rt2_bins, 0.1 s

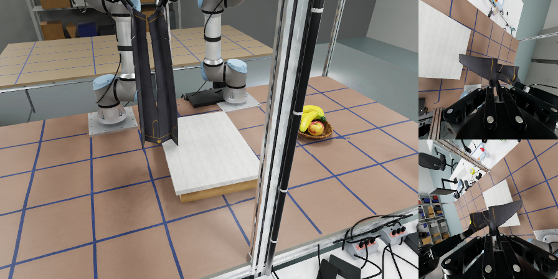R 400 -232 652, 21 53 -82, -31 -76 -57, 12. L 406 -121 646, 15 -55 -82, 22 -79 57, 10. Camera 1498 -334 815, -78 28 -55, 34 94 0

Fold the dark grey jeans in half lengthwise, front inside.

0 132 126 128 128 128 121 254 132 130 128 128 128 135 255
